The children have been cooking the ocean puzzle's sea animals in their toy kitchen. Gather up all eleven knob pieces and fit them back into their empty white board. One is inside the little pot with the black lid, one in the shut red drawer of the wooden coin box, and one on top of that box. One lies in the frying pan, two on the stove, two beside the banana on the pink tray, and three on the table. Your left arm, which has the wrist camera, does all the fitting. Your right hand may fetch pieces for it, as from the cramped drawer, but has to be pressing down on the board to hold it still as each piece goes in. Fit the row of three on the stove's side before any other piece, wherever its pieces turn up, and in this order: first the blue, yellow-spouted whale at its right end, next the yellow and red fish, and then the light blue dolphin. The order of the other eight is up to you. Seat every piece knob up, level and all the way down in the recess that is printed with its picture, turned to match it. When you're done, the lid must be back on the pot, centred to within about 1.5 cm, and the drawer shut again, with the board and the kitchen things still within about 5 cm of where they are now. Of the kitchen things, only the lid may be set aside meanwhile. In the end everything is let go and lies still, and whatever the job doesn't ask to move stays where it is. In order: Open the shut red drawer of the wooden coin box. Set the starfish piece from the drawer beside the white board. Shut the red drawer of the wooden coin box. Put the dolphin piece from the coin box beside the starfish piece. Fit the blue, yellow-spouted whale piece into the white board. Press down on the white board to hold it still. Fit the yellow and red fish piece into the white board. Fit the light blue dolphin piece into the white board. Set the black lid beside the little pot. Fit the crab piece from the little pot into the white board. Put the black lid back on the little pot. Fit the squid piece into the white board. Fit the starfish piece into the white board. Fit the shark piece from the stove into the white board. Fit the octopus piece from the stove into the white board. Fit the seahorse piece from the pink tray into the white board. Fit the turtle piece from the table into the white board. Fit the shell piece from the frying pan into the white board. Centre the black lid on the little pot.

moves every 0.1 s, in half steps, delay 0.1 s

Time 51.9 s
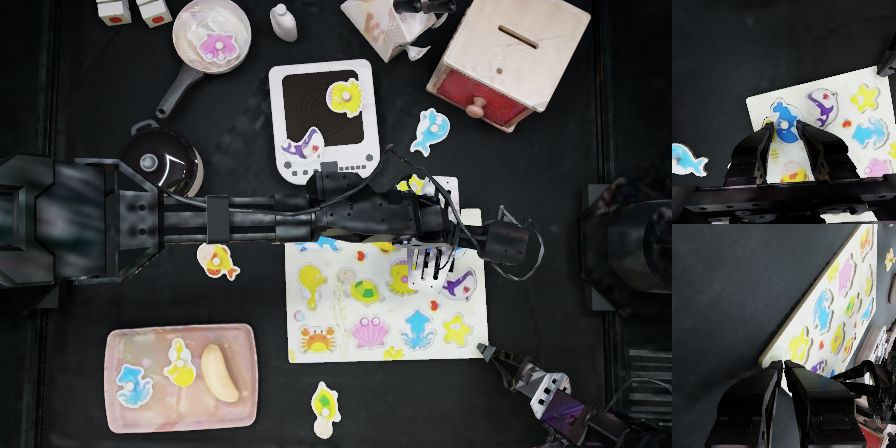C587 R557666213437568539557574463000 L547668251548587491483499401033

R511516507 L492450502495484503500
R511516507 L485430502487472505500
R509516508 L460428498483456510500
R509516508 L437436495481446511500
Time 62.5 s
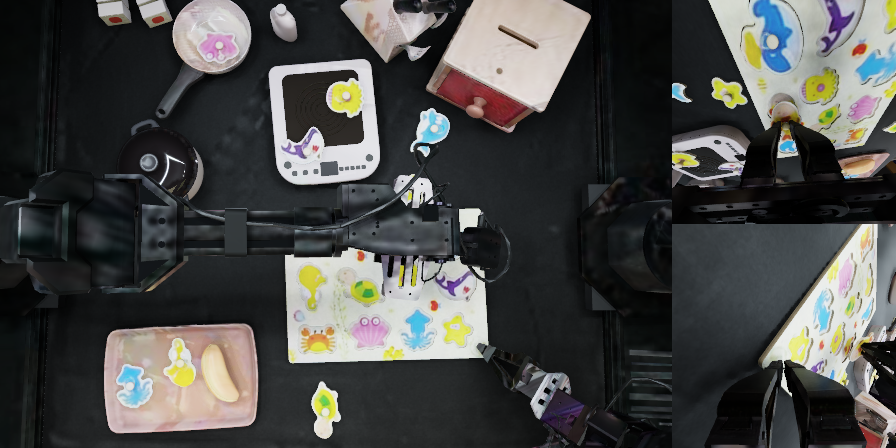C587 R557666213437568539557574463000 L523663252490599500488499401010

R511514507 L502518503500498500492
R509514508 L500520504
R509514508 L498522504
R509514508 L495520503
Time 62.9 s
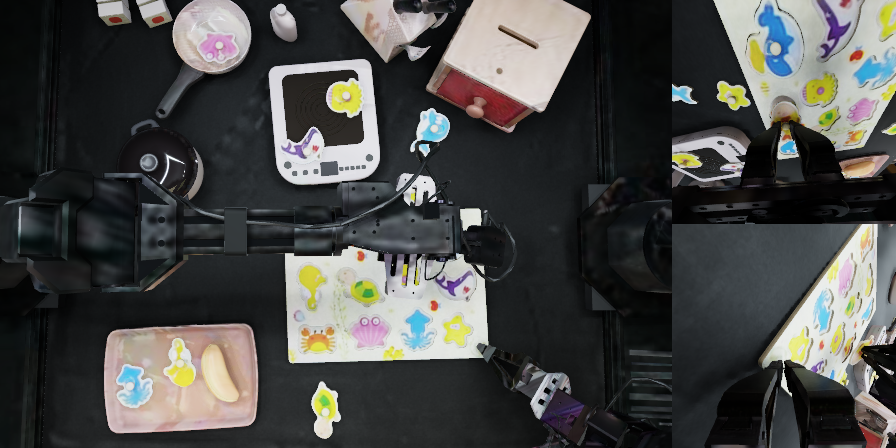C587 R557666213437568539557574463000 L524662252492600500489499401010

R511516507 L495522503
R511516507 L495520503
R511514507 L494520501
R509514508 L496516500
R509516508 L497512499
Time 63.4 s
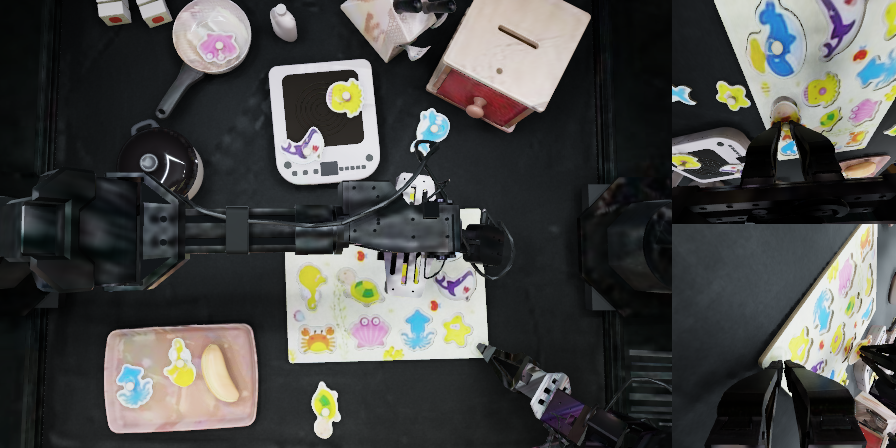C587 R557666213437568539557574463000 L523664253491600500489499401010

R511516507 L497508499
R511514507
R511514507
R508514507
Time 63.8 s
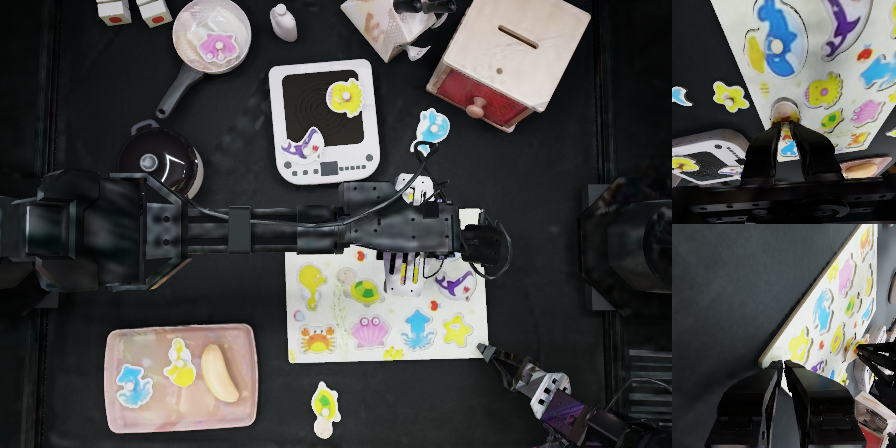C587 R557666213437568539557574463000 L523665253490600500489499401010

R508516507
R511516507
R511514507
R511514507
R509516508
R509516508 L500504500
R509514508 L501506502
R511516507 L503508501
R510516506 L504510500
R511516507 L507506500
R511514507 L510500501
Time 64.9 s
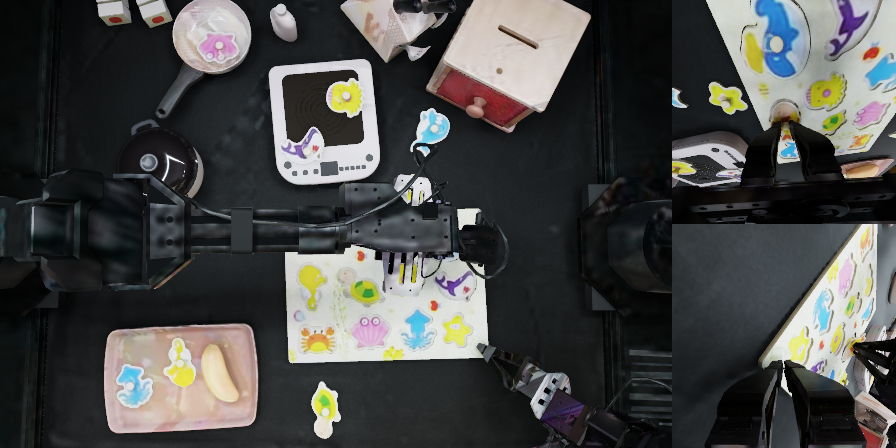C587 R557666213437568539557574463000 L523667253489599500489499401010

R510514506 L509498499
R509514508 L509500499
R509514508 L507502500498498489492
R509514508 L504502500497498483492
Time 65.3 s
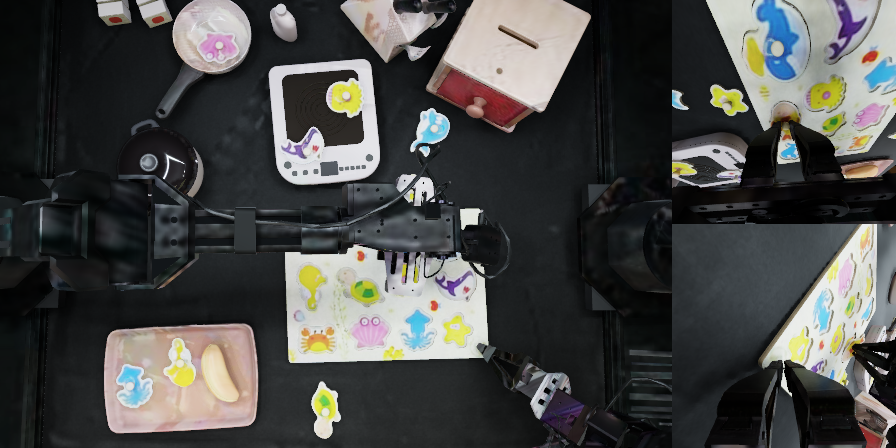C587 R557666213437568539557574463000 L524667252490600500489499401010

R511514507 L501502502497500479492
R511514507 L501498502498500476492
R511514507 L498500501497500474492
R509512508 L498502501497502474492
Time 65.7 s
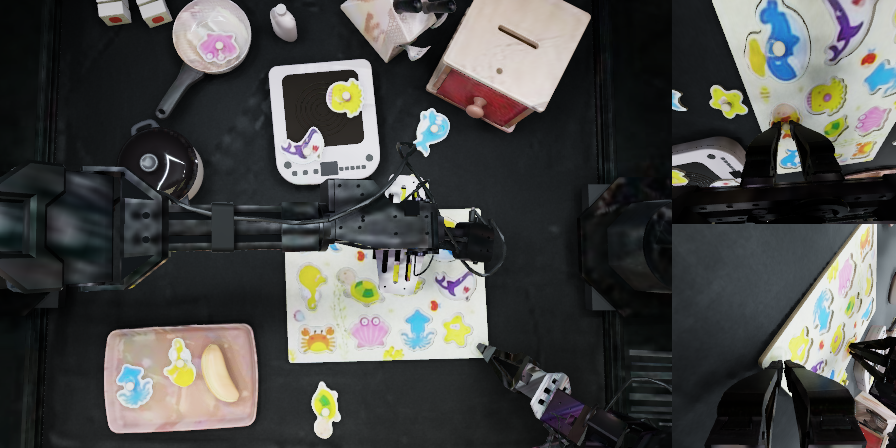C587 R557666213437568539557574463000 L524668253503600498491499400009

R509514508 L497502499498502476492
R509514508 L497502499499502478492
R511514507 L497502499499502487492
R511512507 L498500501499502494492
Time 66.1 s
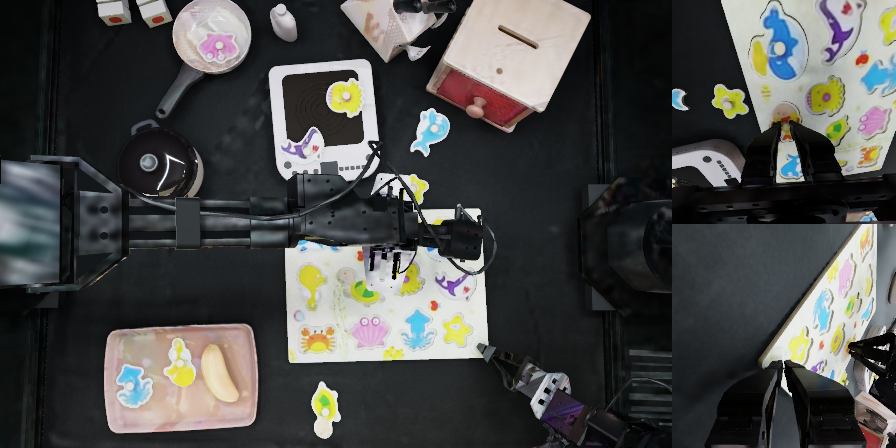C587 R557666213437568539557574463000 L524669253516599497491499400009

R511514507
R509514508
R509514508
R509514508
R511514507
R511514507
R511512507
R508512507 L496502500
R511514507 L496500500501502502526
R509514508 L497498499501502502526
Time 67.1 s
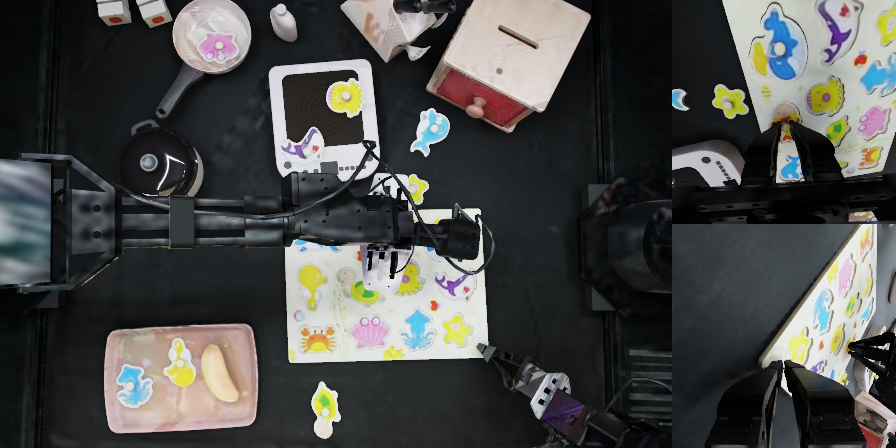C587 R557666213437568539557574463000 L523669253517599497491498400022

R511514507 L497484499501502502520
R509514508 L498474501
R511514507 L508454514502490496500
R509514508 L519436528503478494500
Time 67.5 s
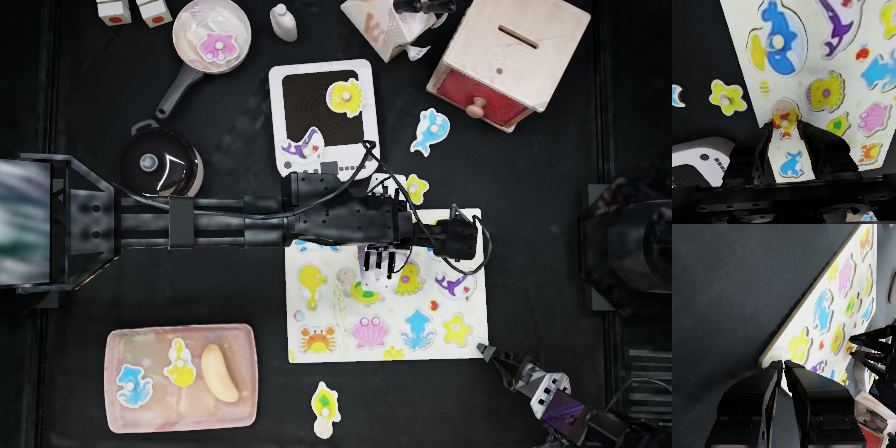C587 R557666213437568539557574463000 L522669253513599497492498400033

R510514506 L537432564507458489500
R511516507 L550440594508444486500
R511516507 L557456622511428482500
R509518508 L558478637511416482500
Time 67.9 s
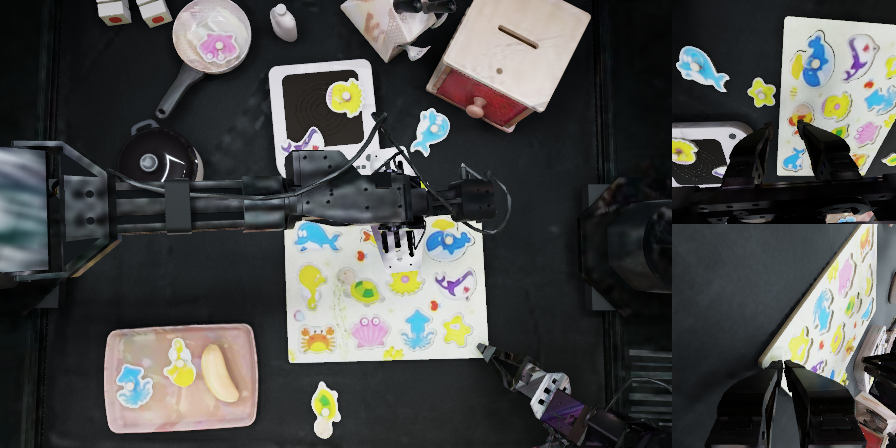C587 R557666213437568539557574463000 L528660266518598506524501403033

R509518508 L555488628511424482500
R511516507 L550492614511434482500
R511516507 L541498587507454484500
R510514506 L536502570506466487500
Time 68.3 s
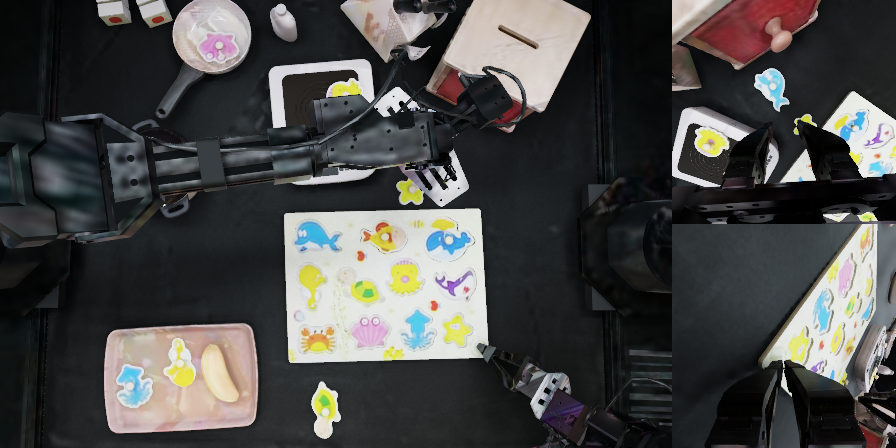C587 R557666213437568539557574463000 L535660286521596519563501422033

R510514506 L526506545504480491500
R509514508 L518506527503490494500
R509514508 L512500514502496496500
R511514507 L513494506
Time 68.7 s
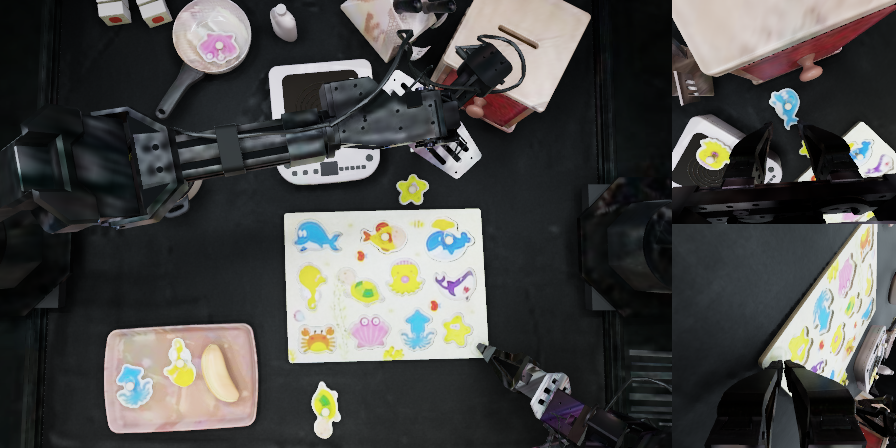C587 R557666213437568539557574463000 L537663292522595521570500428033

R511514507 L510490506
R511514507 L507490505
R511514507 L508490502
R509512508 L508490502
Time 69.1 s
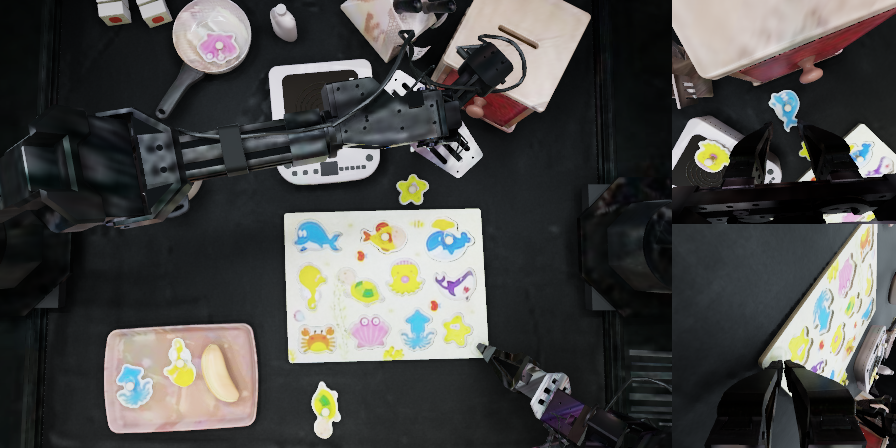C587 R557666213437568539557574463000 L538662292522595522570500429033

R509512508 L506492503
R511514507 L504494502
R511514507
R511514507
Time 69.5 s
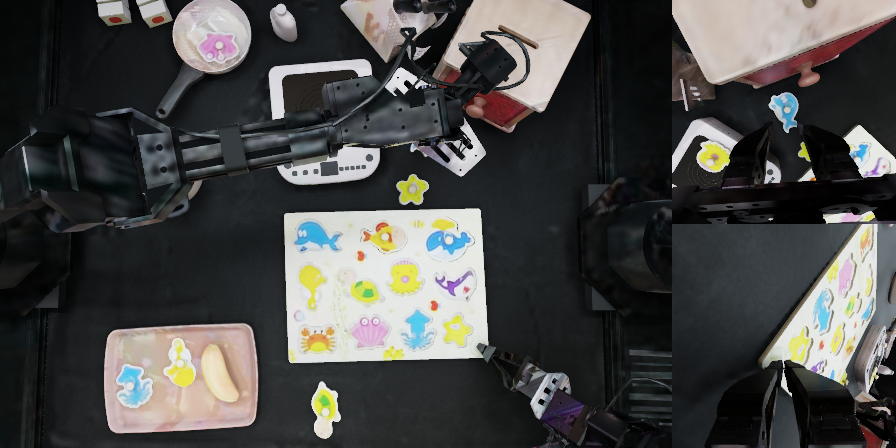C587 R557666213437568539557574463000 L539661292523595522570500429033

R511512507
R509512508
R509514508 L506506503
R509514508 L512512505
R511514507 L515520505
R511514507 L514524508
